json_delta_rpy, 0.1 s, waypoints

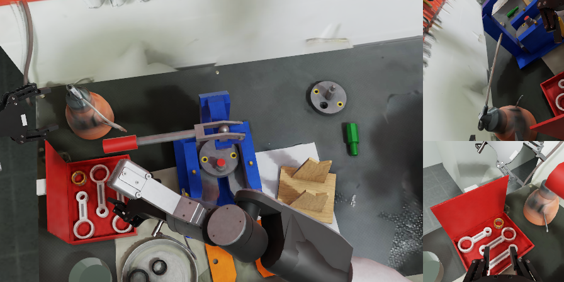R 407 144 120, 48 68 -55, 82 -57 0, 30. L 576 262 138, 39 -80 -47, -71 7 -70, 61. Camera 170 21 918, 36 -6 -93, -15 -99 0

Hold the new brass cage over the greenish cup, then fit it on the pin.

{"right": {"position": {"x": 29.4, "y": 63.1, "z": -39.6}, "rotation": {"roll": -3.8, "pitch": 2.6, "yaw": -0.5}, "grip": 0.43}, "left": {"position": {"x": 7.6, "y": -2.7, "z": -13.0}, "rotation": {"roll": -11.9, "pitch": 17.8, "yaw": 8.2}, "grip": 0.89}}
